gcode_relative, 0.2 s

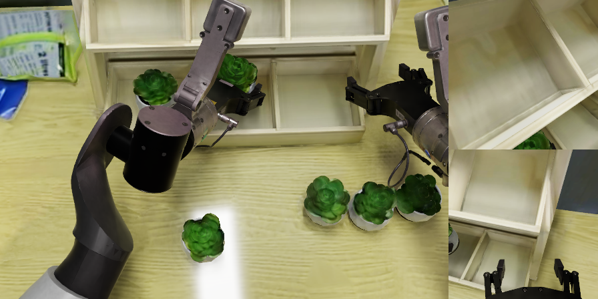R 460 -217 149, 80 15 -58, 17 -99 -2, 71. L 505 -21 100, 64 -43 -64, -56 -83 0, 64. Camera 117 36 832, 36 -4 -93, -11 -99 0

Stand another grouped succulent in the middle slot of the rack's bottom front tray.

T2 G91 G1 X3.8 Y-3.6 Z-24.9 A0.1 B0.1 C0.1 S22.7
